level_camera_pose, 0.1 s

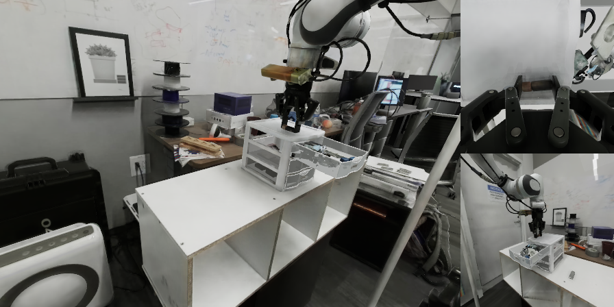R 198 170 661, 0 100 0, 60 0 -80, 47. Camera 359, 3 38 92, 100 -8 0
R549542415500600500560500420047

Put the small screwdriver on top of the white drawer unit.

R550543415500600500560500420007
